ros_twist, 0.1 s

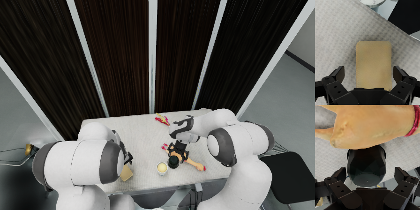R 366 -91 64, -44 24 -87, -52 -86 2, 85. L 295 247 63, -14 -15 -98, -67 75 -2, 85. Camera -117 54 1071, 71 -1 -71, 2 -100 3

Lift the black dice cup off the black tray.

right_twist: {linear: {x: 0.000, y: 0.000, z: 0.000}, angular: {x: 0.01, y: -0.02, z: -0.03}}
right_gripper: {position: 0.085}
left_twist: {linear: {x: 0.002, y: -0.001, z: 0.034}, angular: {x: 0.00, y: 0.00, z: 0.00}}
left_gripper: {position: 0.085}
